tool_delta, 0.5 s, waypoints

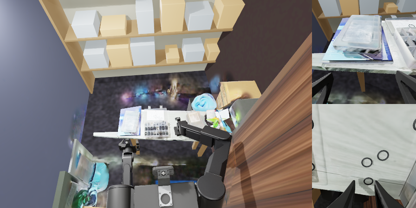R 154 1315 573, 0 100 0, 99 0 14, 29. L -234 1275 509, -5 39 92, 100 1 5, 99. Camera 1335, -2 83 55, 100 3 0

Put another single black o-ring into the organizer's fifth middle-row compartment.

R497504511500500500484
